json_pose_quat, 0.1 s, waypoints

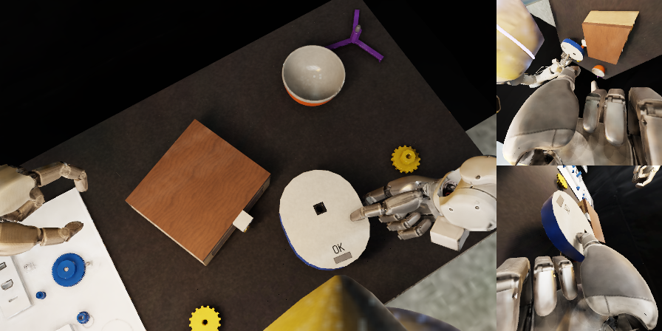R 278 -223 79, 12 96 -25, -9 26 96, 32, tips -44 -73 196, -42 -116 199, -22 -78 99, -2 -81 93, 16 -87 81. L 465 159 299, -29 -50 -81, 87 -50 0, 40, tips -46 72 192, -45 126 198, -20 79 100, 0 81 94, 18 85 83. Camera 222 31 955, 26 -15 -95, -50 -86 0
{"right": {"position": [0.278, -0.223, 0.079], "rotation": [0.077, -0.001, 0.791, 0.607], "gripper": 0.032, "thumb": [-0.044, -0.073, 0.196], "index": [-0.042, -0.116, 0.199], "middle": [-0.022, -0.078, 0.099], "ring": [-0.002, -0.081, 0.093], "little": [0.016, -0.087, 0.081]}, "left": {"position": [0.465, 0.159, 0.299], "rotation": [0.154, 0.824, 0.477, -0.264], "gripper": 0.040, "thumb": [-0.046, 0.072, 0.192], "index": [-0.045, 0.126, 0.198], "middle": [-0.020, 0.079, 0.100], "ring": [0.000, 0.081, 0.094], "little": [0.018, 0.085, 0.083]}}

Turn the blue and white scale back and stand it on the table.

{"right": {"position": [0.278, -0.223, 0.064], "rotation": [0.078, -0.001, 0.791, 0.606], "gripper": 0.000, "index": [-0.041, -0.116, 0.199]}, "left": {"gripper": 0.041}}
